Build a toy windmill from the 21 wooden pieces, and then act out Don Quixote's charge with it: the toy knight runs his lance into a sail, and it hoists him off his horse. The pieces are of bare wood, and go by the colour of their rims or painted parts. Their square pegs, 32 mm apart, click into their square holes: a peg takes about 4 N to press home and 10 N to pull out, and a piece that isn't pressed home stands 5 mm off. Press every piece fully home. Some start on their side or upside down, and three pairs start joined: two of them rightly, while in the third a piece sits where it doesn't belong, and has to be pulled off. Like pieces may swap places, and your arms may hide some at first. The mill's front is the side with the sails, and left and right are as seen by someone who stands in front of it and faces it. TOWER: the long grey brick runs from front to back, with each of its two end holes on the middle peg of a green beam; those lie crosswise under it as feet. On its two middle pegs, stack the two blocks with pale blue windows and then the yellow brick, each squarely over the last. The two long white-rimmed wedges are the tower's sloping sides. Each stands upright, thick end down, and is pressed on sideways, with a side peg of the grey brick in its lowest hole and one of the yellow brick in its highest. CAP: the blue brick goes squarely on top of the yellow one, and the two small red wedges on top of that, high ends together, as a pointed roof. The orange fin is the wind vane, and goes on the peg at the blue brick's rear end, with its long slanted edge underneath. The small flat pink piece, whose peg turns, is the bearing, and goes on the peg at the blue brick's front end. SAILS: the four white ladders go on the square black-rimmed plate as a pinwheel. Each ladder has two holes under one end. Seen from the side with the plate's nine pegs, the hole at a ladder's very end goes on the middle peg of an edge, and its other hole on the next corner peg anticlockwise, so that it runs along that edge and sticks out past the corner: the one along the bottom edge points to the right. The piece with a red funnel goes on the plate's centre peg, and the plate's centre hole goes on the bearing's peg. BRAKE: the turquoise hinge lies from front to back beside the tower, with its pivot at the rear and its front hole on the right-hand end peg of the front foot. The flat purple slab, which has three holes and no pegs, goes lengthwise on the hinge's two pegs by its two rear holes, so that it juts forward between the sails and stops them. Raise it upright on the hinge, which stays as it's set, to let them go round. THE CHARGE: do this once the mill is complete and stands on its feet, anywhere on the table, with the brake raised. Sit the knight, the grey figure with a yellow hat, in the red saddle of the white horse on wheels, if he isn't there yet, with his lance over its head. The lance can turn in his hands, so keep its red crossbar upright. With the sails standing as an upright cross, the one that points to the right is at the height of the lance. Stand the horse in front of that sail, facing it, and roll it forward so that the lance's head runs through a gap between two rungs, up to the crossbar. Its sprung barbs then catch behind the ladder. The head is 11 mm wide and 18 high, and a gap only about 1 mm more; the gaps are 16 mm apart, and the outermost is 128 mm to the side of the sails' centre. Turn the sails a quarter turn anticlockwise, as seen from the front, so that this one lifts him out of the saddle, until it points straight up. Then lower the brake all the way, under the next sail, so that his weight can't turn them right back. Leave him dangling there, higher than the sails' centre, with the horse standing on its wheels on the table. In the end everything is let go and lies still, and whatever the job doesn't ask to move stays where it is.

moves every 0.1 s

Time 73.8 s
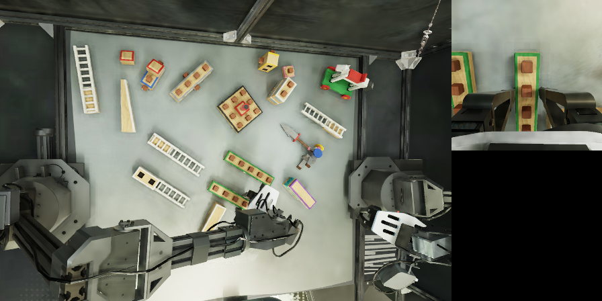C604 R613631210500600499594500465034 L550676211502600500549499587031

L498501499
L498502500
hold
hold
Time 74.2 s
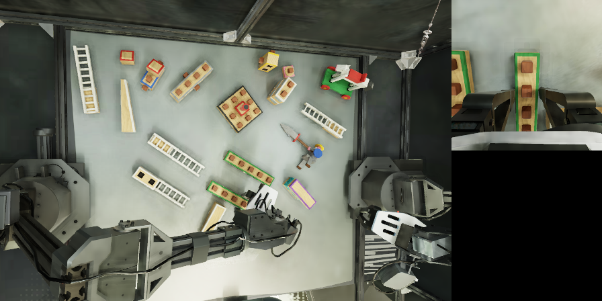C604 R613631210500600499594500465034 L550677211501600500549499587031

hold
L501499500501501500519
L501499500500501500519
L501499500500500500517
hold
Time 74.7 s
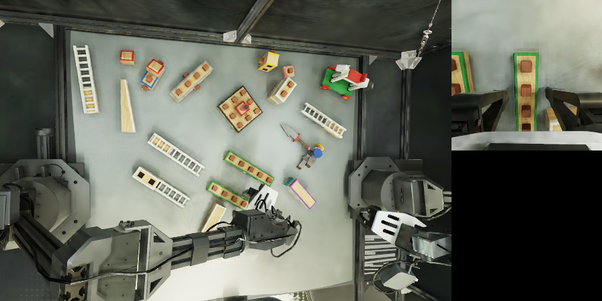C604 R613631210500600499594500465034 L550677211501600500550499587049

hold
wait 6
L500498501
L500495500
L500491501
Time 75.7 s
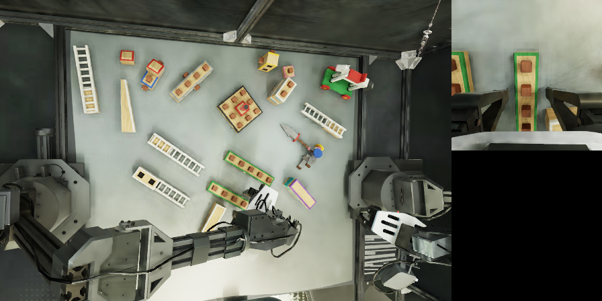C604 R613631210500600499594500465034 L549676211501600500550500587049

L500486501
L501480504
L501475509500501498500
L502468523500502497500
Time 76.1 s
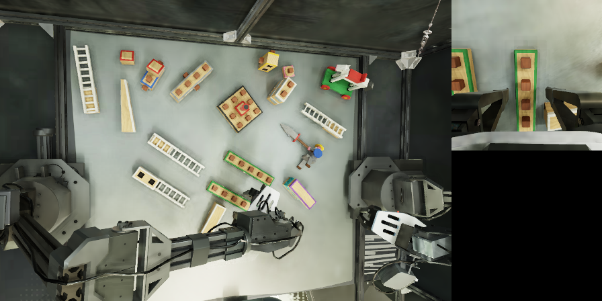C604 R613631210500600499594500465034 L549672212499600500551500586049

L502465536500503498500
L498465555500503498500
L495466566500503498500
L490467573500504498500
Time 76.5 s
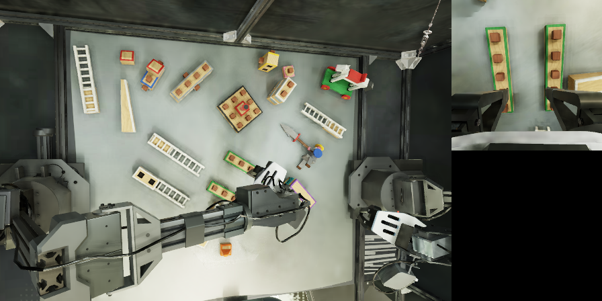C604 R613631210500600499594500465034 L548663230500600500555500584049

L487469574500504498500
L482471573500505498500
L478474571500505498500
L473477570500505498500
